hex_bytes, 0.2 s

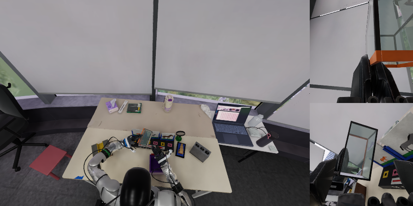R 26 846 356, -49 -15 86, 37 85 36, 80. L -72 807 418, 91 -22 36, 12 95 29, 3. Camera 1019, 2 74 67, 100 -3 0

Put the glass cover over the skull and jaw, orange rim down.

8008008008008008000008E68EA8429B774E78DFFF
